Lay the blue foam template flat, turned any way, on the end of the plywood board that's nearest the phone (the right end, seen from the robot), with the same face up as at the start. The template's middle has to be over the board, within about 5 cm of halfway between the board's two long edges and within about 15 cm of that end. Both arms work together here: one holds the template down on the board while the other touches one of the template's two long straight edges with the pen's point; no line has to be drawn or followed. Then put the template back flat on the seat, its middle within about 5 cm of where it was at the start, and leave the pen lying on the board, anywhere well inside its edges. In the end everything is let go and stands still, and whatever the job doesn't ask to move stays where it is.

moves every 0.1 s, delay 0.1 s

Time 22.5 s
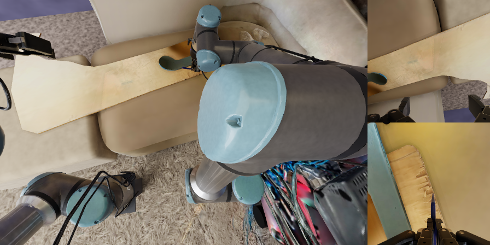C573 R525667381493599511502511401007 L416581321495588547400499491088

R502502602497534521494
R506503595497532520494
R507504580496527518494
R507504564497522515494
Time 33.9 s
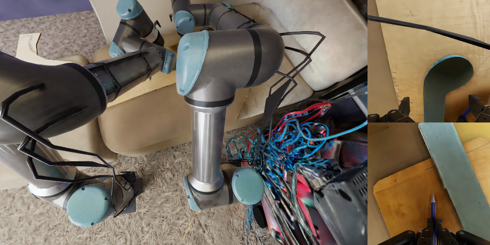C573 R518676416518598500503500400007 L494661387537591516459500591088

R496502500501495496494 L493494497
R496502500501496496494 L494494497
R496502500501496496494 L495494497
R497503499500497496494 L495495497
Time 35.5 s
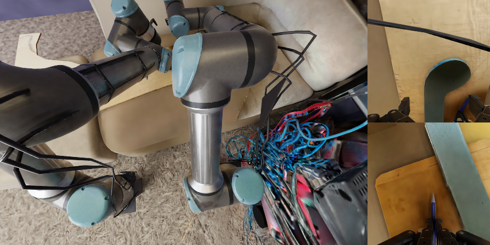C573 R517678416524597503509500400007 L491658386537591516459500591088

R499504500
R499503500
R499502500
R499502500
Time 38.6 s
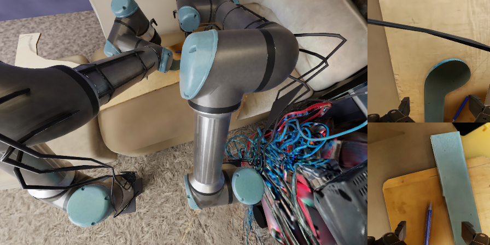C573 R521668415515599503520500402083 L491658386537591516459500591088

hold
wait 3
R507503498499498501500
R524509495497494504500
R546515490496489508500
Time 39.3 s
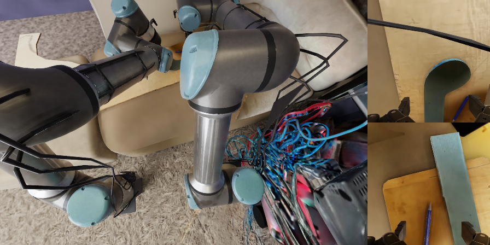C573 R521668414515599503521500402083 L491658386537591516459500591088

R564519485495485512500
R571521481496483514500
R562518482497484512500
R544512486499489509500
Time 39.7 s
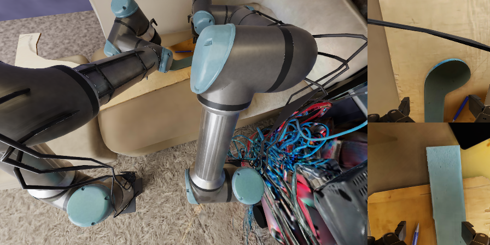C573 R532671412508600500530498404083 L491658386537591516459500591088

R526507491500493506500
R514503495500496503500
R506501498
R503500500
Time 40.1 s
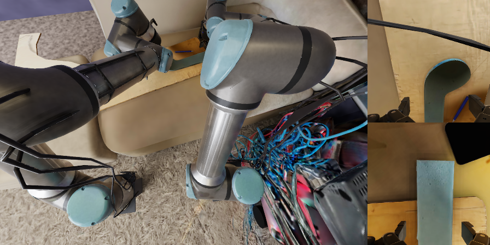C573 R543674408501600500538499408083 L491658386537591516459500591088

hold
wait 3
R500506500
R499512500
R499518500501501500500
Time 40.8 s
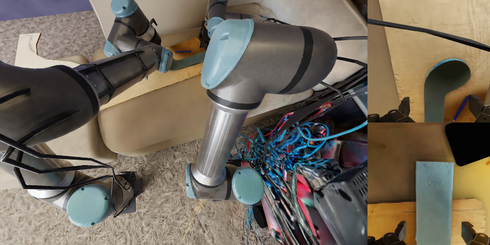C573 R543675408500600500539500408083 L491658386537591516459500591088

R499523499
R499521499
R499516499
R499511499
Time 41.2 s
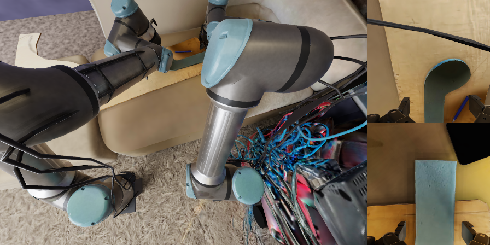C573 R543679408500600501539500408083 L491658386537591516459500591088

R499507499
R499504499
R499503499499500500460
R499502499499500500460
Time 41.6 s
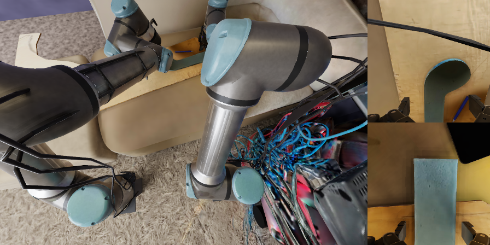C573 R543680408500600501538501408083 L491658386537591516459500591088

R499501499499500500460
hold
R500499500500500500460
R500498500500500500460
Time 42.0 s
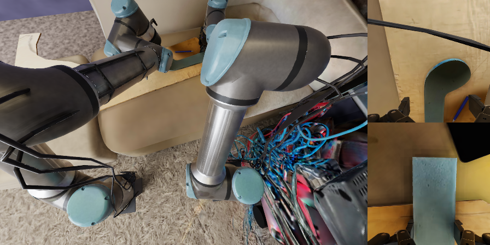C573 R543681408500600500538500408059 L491658386537591516459500591088

R500498501500500500460
R500498501500500500460
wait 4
R500487500
R500475500
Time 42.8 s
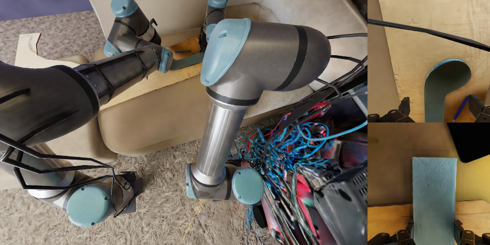C573 R543681408500600500538500408059 L491658386537591516459500591088

R508465500500508500490
R516458502501516500490
R516466502501516500490
R513476501501513500490
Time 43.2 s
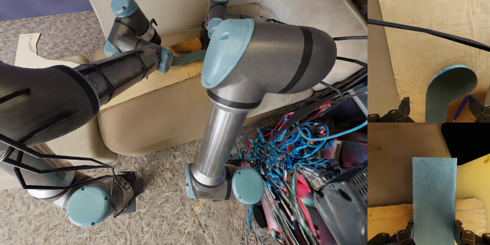C573 R544674408500600499533499406059 L491658386537591516459500591088

R508486501500508500490
R505492500500504500490
R503495500
R502497500
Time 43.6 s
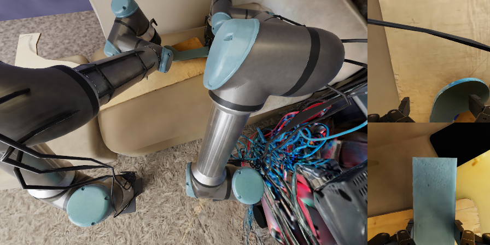C573 R547670408500600500525500403059 L491658386537591516459500591088

R501498500
R501498501
R501498501
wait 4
R514500504500505500490
R552503513500518500490
R603506522500535500490
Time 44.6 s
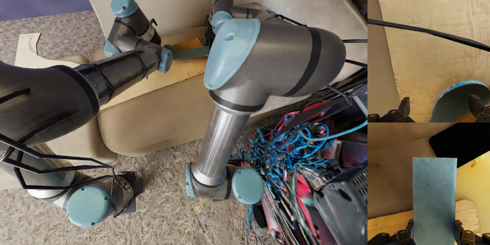C573 R548669408500600500524500403059 L491658386537591516459500591088

R655511526500552500490
R636511520500545500490
R602509512500534500490
R615510505500538500490
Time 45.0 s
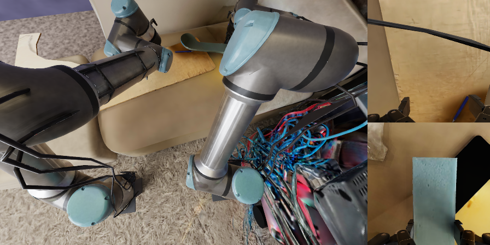C573 R577670414500600500490500400059 L491658386537591516459500591088

R625511499500541500490
R605510498499534500490
R593509495499530500490
R561507495499519500490
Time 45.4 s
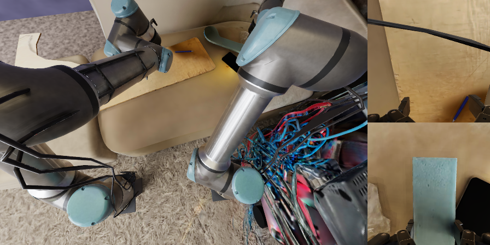C573 R604672414500600501461501408059 L491658386537591516459500591088

R537506496499512500490
R520505498500506500490
R510504499500503500490
R504504499
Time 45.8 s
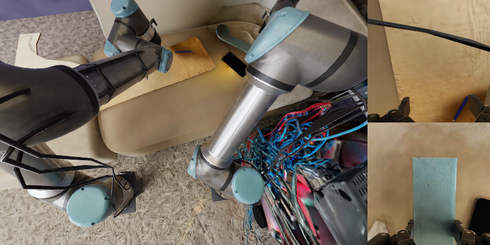C573 R615673413500600500450500414059 L491658386537591516459500591088

R502503500
R501503500
R500503499
R500504499
R500504499
R499504499
R499504499
R499504499
R499503499
R499503500
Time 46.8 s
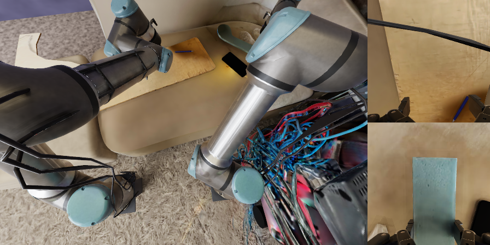C573 R616673413501600501449501414059 L491658386537591516459500591088

hold
hold
hold
hold
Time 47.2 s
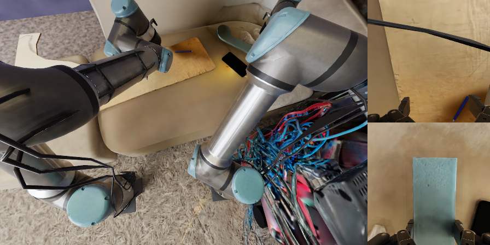C573 R616674413500600500449500414059 L491658386537591516459500591088

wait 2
R501505500
R501511500
R501517500
R500521499
R500524499
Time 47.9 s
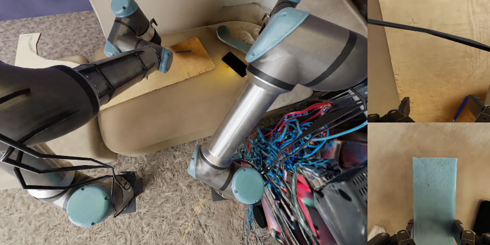C573 R616676413500600500449501414059 L491658386537591516459500591088

R500520499
R500516499
R500512499
R500508499
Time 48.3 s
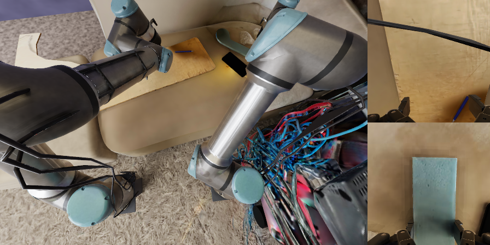C573 R616680413500600500449501414059 L491658386537591516459500591088

R500505499
R500502499500500501517
R500500499500500501517
R500499499500500500517
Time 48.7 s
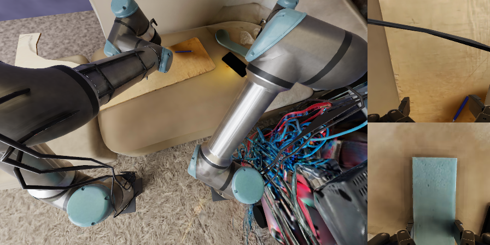C573 R616682413500600500449501414059 L491658386537591516459500591088

R501498499499500500517
R501476499499500500516
R501454499
R501430500500500500512
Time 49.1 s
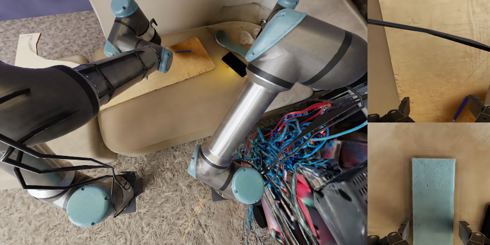C573 R616681413500600500449500414076 L491658386537591516459500591088

R501414500501500500512
R501429500501500500512
R500449499501500500512
R501469499
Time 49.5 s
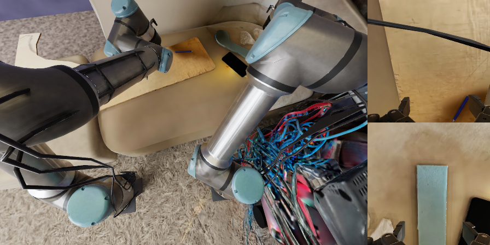C573 R616664413500600500449500414087 L491658386537591516459500591088

R501483499
R501490500
R501493500
R501495500
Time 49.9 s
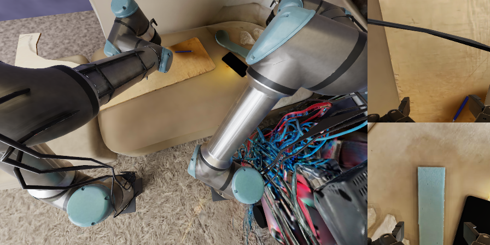C573 R616659413500600500449500414088 L491658386537591516459500591088

R501496500
R501496500
R501496500
R501496500
R501496500
R501497500
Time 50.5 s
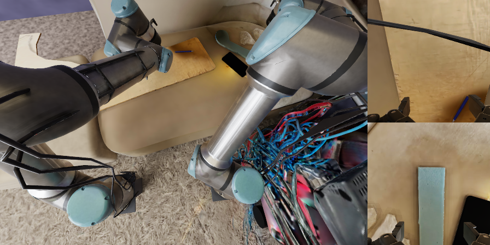C573 R616659413500600500449500414088 L491658386537591516459500591088

hold
hold
hold
hold
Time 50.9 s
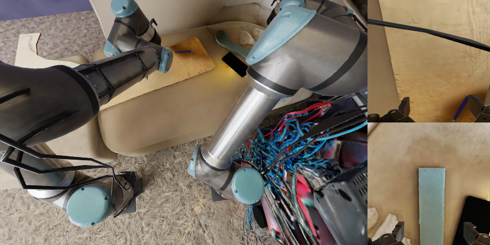C573 R616658413500600500449500414088 L491658386537591516459500591088

hold
hold
hold
hold
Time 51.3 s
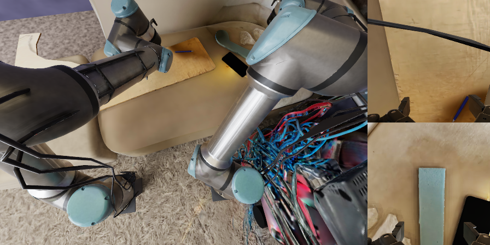C573 R616658413500600500449500414088 L491658386537591516459500591088

hold
hold
hold
hold
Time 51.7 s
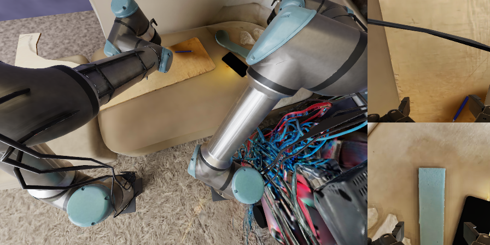C573 R616658413500600500449500414088 L491658386537591516459500591088

hold
hold
hold
hold
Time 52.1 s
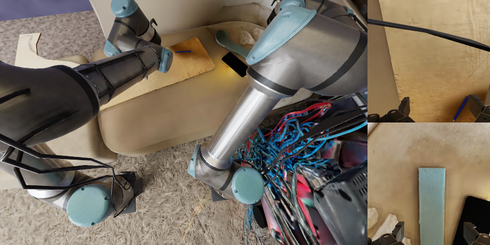C573 R616658413500600500449500414088 L491658386537591516459500591088

done
